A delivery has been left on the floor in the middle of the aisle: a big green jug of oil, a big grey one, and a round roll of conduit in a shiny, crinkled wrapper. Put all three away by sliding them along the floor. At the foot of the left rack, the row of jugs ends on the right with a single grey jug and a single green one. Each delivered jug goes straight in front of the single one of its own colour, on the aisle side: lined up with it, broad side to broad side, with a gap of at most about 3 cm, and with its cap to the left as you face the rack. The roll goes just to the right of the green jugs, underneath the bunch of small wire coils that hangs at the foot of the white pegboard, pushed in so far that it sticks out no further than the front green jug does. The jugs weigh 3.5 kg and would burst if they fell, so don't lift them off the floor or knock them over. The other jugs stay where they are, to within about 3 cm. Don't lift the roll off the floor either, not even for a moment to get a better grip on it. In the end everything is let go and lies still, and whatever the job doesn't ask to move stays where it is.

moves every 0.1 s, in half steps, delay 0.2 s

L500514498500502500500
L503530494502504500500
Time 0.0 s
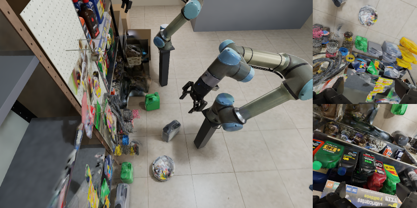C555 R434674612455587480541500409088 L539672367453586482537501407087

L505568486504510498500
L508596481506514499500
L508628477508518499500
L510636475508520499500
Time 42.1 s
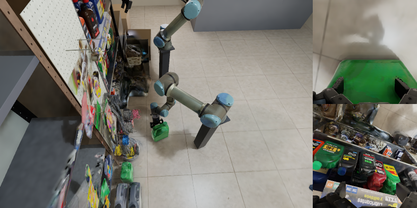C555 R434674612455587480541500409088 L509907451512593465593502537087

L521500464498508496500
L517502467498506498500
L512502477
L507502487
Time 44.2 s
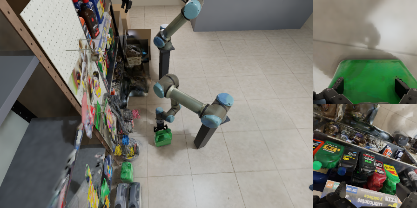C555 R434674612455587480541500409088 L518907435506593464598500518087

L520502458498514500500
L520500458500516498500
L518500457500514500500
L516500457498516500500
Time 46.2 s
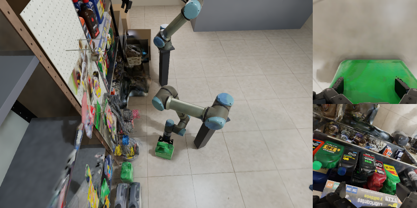C555 R434674612455587480541500409088 L526908402487593465594500467087

L500500458500516500500
L498500460498516500500
L498498460498518500500
L493500461500518500500
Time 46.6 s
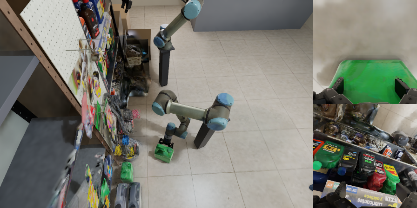C555 R434674612455587480541500409088 L525908395484593467590500457087

L493500461500518500500
L491500463500516500500
L493498463498516500500
L489500461500516500500
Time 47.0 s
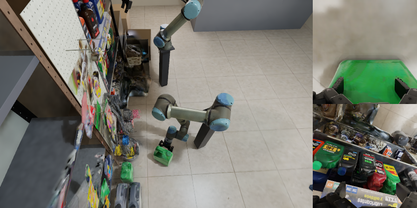C555 R434674612455587480541500409088 L524908389480593469585500447087

L489500463500516500500
L491500469500514500500
L492498477500510502500
L495498488
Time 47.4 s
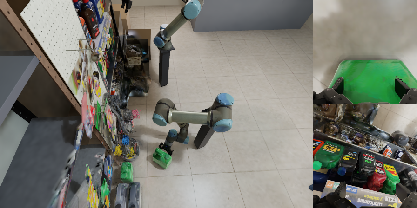C555 R434674612455587480541500409088 L523908383478593471579500439087

L497500494
hold
hold
hold
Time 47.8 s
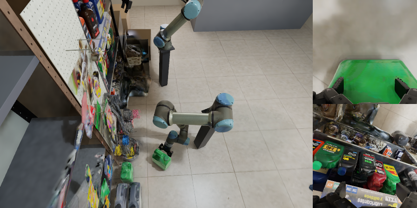C555 R434674612455587480541500409088 L522908381476593471578501437087

hold
L499498494500504500500
L497498490500506500500
L494498479500512500500
L490500475500516500500
L487500469498520500500
L487500469500520500500
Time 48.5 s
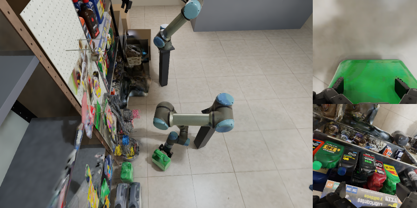C555 R434674612455587480541500409088 L521907378474593473573500432087

L485500469500520500500
L485500469500520500500
L481498470500520500500
L479496470500518502500
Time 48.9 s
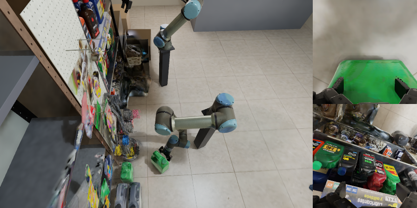C555 R434674612455587480541500409088 L519908373472593476564500423087

L477496470500518502500
L474498472500518502500
L472498471500520500500
L472498473500520500500
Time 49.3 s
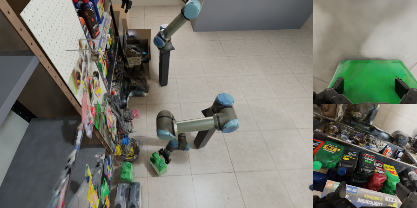C555 R434674612455587480541500409088 L516908367469593480555500416087

L472496473500518500500
L470496473500518502500
L468496473500518502500
L468496475500518502500
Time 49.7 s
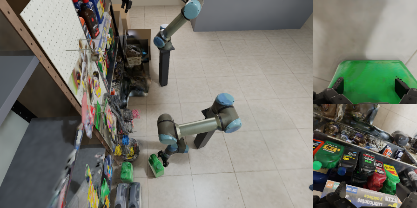C555 R434674612455587480541500409088 L512908362467593484544500410087

L468496477500516500500
L466496477500516500500
L464496479500516502500
L464496479500516502500
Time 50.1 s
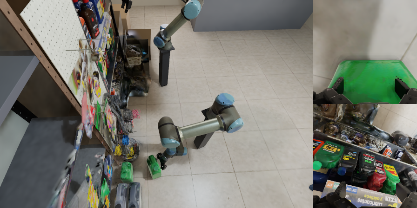C555 R434674612455587480541500409088 L508908358466593487534500406087

L464496481500516502500
L464496481500516500500
L462494481502516502500
L461494483502514500500
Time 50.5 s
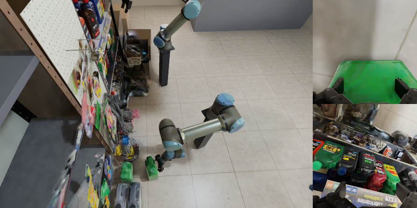C555 R434674612455587480541500409088 L502908354464593491523500403087

L459494482500514502500
L459496484500514502500
L457496484500514502500
L459496486500514500500
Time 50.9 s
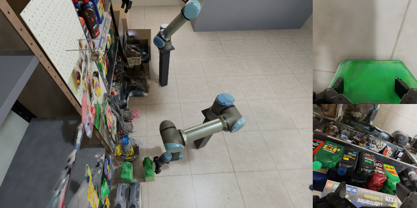C555 R434674612455587480541500409088 L496908351463593494516500401087

L459494488500512500500
L459494490500512502500
L457494492500508502500
L454494494
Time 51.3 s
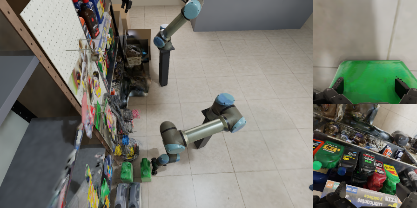C555 R434674612455587480541500409088 L490908349464593497508500400087

L456496498
L454494500
L454494500
L454496498
